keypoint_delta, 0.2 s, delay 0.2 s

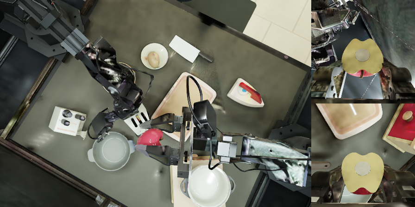R -38 671 15, 17 87 -45, 47 -48 -74, 46. L -30 471 -7, -99 10 12, -16 -48 -86, 43. Camera 773, 0 99 14, 100 0 0

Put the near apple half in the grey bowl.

R488502456412464460377517525 L535511422525594497510549426
